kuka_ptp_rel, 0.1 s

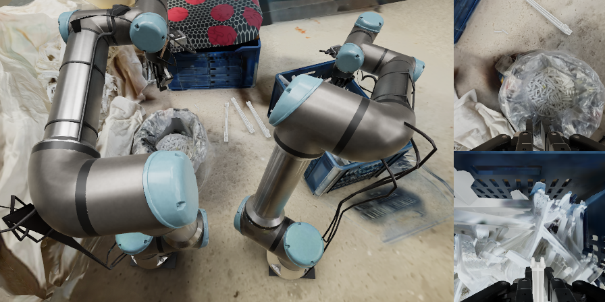R joints 62 -73 89 -107 -89 -231, 599 -406 210, 3 1 -100, 39 -92 0, 18. L joints -79 -84 -92 -95 98 -120, 448 228 354, -6 12 -99, -76 -65 -4, 14. Camera -156 -32 953, 52 3 -85, 7 -100 0

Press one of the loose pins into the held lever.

R: PTP_REL {A1 0.00, A2 0.03, A3 0.12, A4 -0.15, A5 0.00, A6 0.00}
R: GRIP(0.3)
L: GRIP(14.1)
